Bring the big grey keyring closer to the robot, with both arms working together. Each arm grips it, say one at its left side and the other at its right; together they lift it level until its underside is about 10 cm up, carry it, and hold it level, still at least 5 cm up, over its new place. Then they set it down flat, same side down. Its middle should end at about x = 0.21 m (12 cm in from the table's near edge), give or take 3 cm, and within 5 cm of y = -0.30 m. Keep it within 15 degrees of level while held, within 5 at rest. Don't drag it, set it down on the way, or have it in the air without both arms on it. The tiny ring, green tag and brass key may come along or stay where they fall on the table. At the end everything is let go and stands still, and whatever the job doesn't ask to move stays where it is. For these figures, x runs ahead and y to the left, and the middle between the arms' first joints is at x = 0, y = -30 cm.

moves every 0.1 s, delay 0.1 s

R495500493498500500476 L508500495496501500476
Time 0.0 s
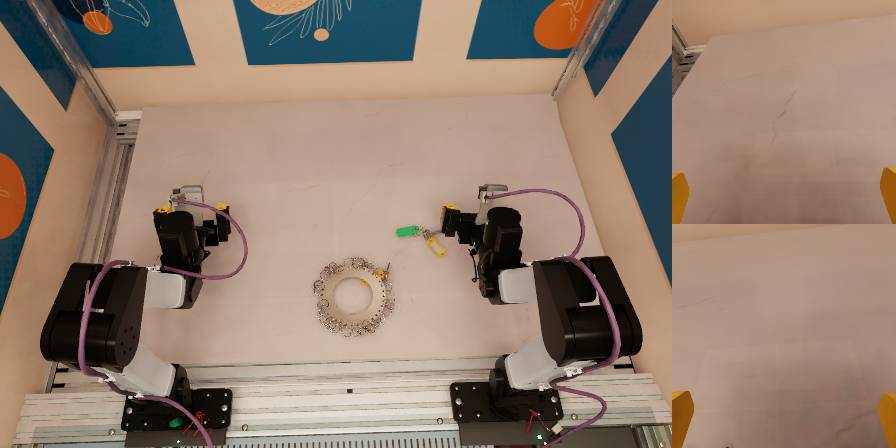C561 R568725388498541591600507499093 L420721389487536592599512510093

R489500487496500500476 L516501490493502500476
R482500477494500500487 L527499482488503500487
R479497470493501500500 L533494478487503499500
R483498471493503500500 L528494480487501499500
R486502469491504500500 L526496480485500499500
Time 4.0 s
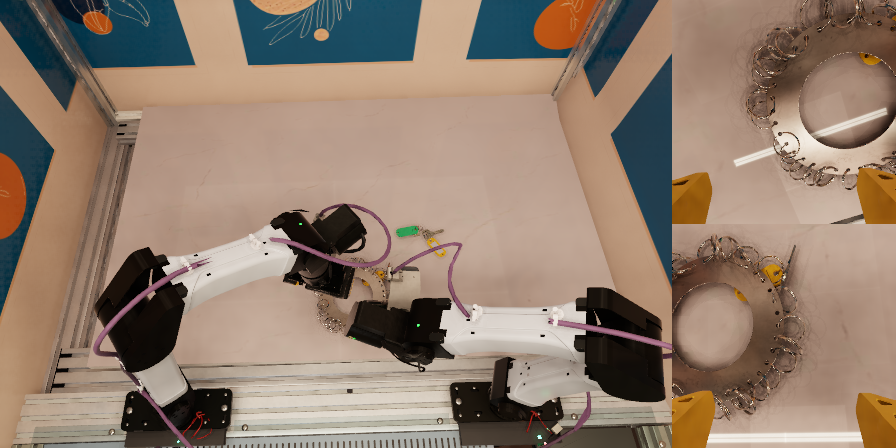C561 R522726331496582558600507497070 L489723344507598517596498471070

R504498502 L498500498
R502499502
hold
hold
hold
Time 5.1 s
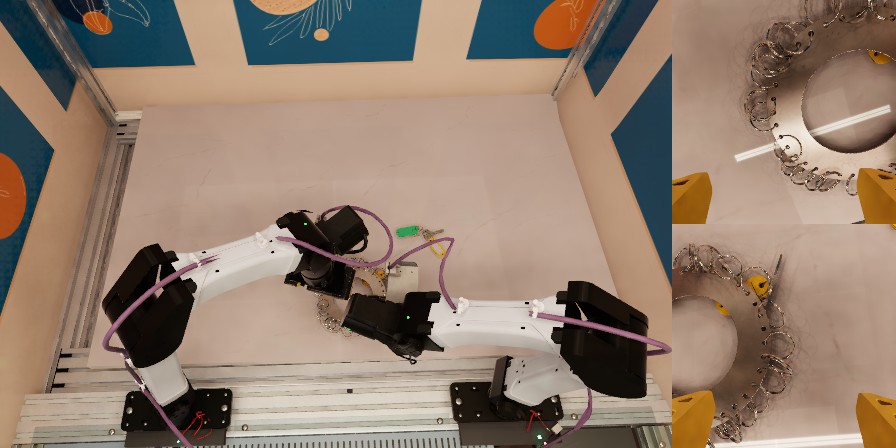C561 R522731338503581559600501493070 L488730345505599514596500472070

R489522514500495504500 L500526513
R492522511499495503500 L502521512502502498500
R495523511498496503500 L501522510
R496522509498497502500 L499522509
R495518506498496503500 L498519508
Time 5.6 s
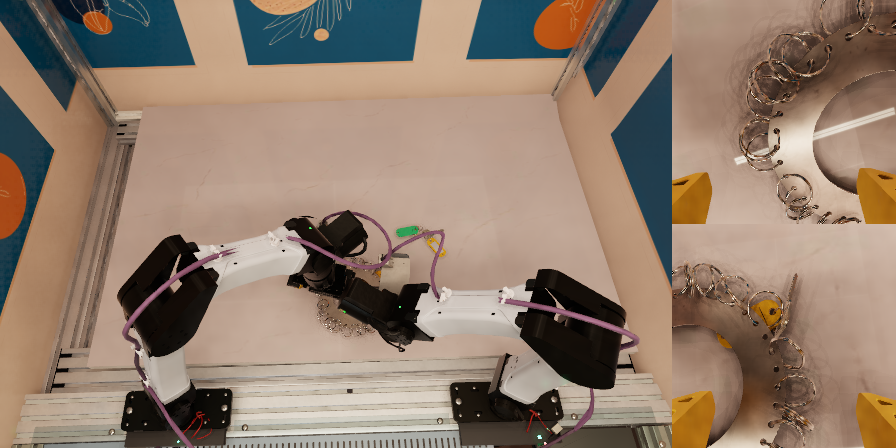C561 R521736343502580560600502494070 L489737348505599514596499472070

R495516504498496503500 L497516507
R497515503498497503500 L497515507
R498516503498497502500 L497515506
R499516502498497502500 L497516506
R500516502498497502500 L496515506
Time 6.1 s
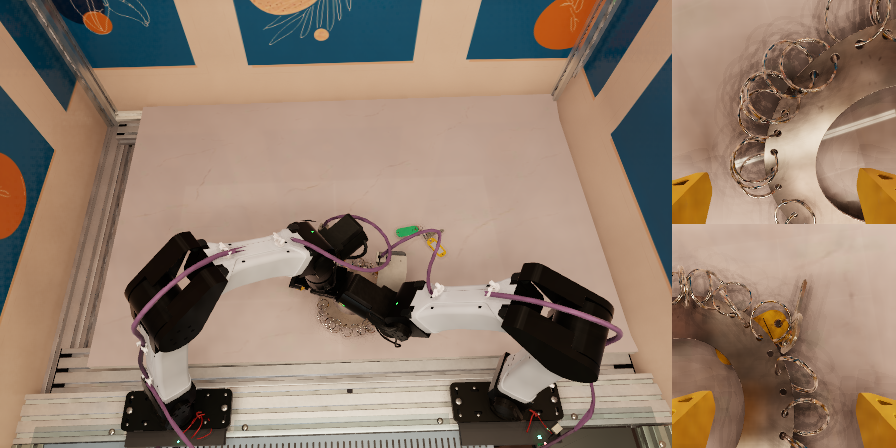C561 R520740346501580560600503495070 L489741348505599514596499472070

R499512500498497502500 L496512505
R498510499498497502500 L496509505
R499508498498497502500 L496507505
R499508498498497502500 L496507504
R499508498498497502500 L496507504
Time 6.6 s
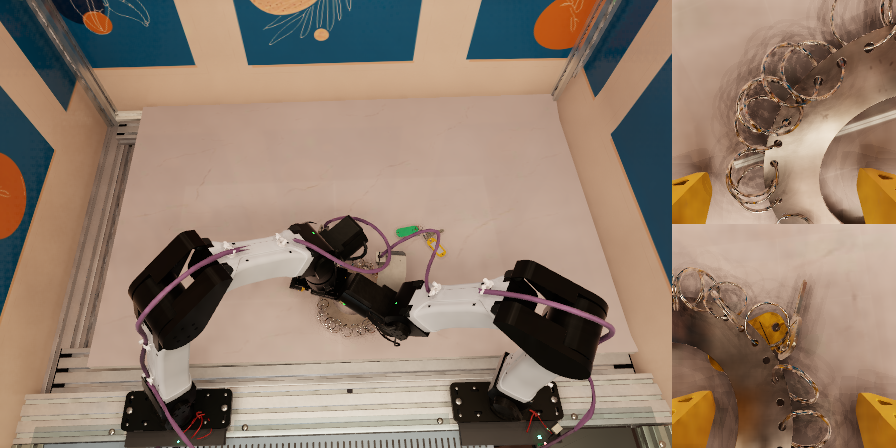C561 R520741347501580560600503495070 L489742349505599515596499472070

R499508497498497502500 L496507504
R499506497498498502500 L497505504
R500504498 L498503503
R500502500 L499501501
hold
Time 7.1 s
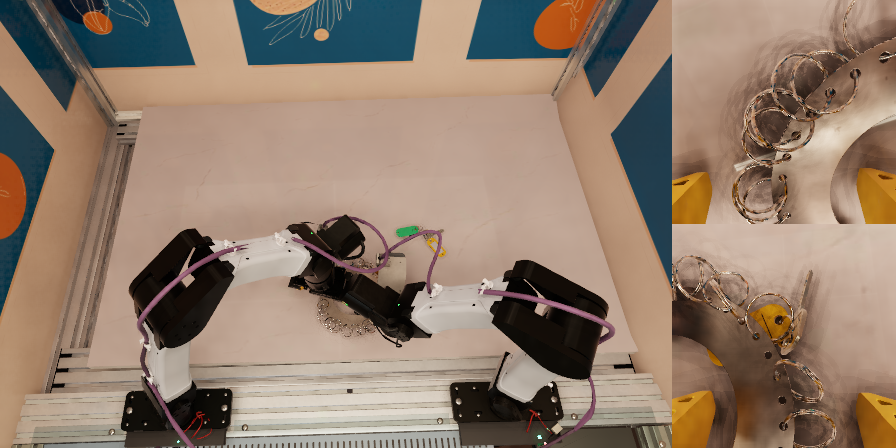C561 R519743346497581559600505497070 L489744350506599515596499471069

hold
hold
hold
R500501499500500499460 L500500499500500500460
R499500499500500499460 L501500499500500500460
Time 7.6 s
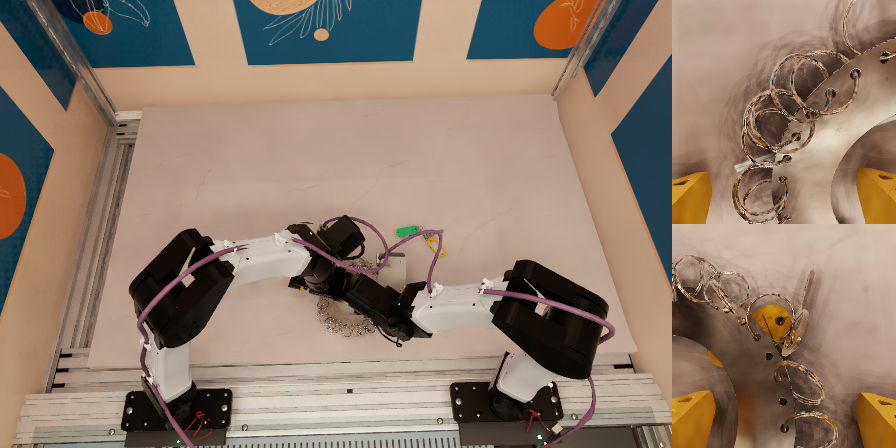C561 R519743346497581559600506498052 L489744350506599515595499470051

R499500499500500499460 L500500499500500500460
R500500500500500499460 L500500498500499501460
R500500500500501499460 L500500498500499501460
R500500500500500499460 L499500498500499501460
hold
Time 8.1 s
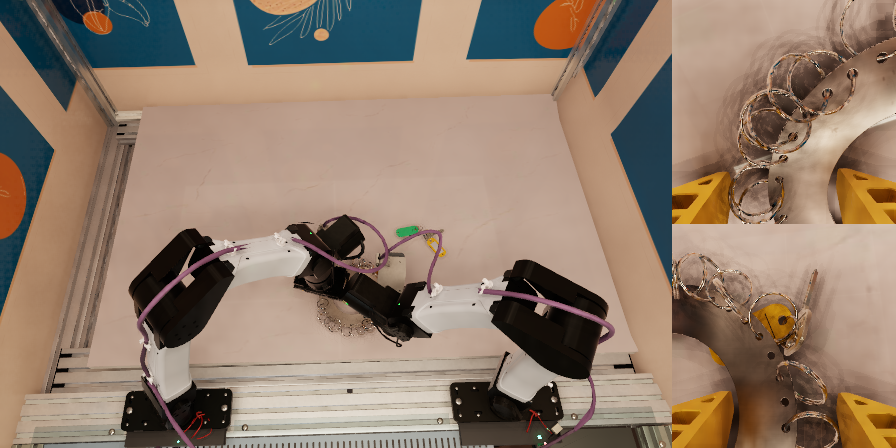C561 R519743346497581559600506498051 L489744350507599515595498470049

hold
R500494500 L499494499500500500490
R500487500501500501490 L500487500
R500473500 L500474501
R500460501 L500460501
R500443502 L500443501
R498431503502500502490 L498431502
R492430501 L492429500
R487433498 L486432498
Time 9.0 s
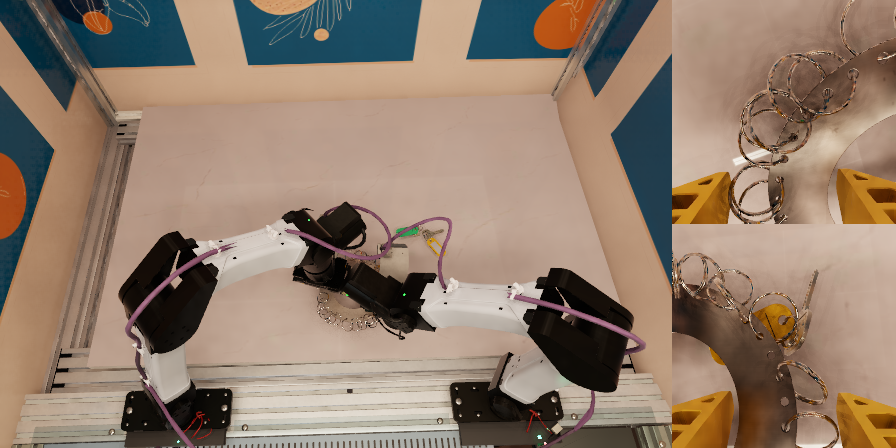C561 R519731346497582557600505498050 L489732350507599513595497470049

R485453495 L484451495
R487469494503501502490 L486468495503500500490
R491482496503501502490 L490480497503501500490
R491487498503501502490 L491486498503501500490
R490488498503501501490 L490487499504500499490
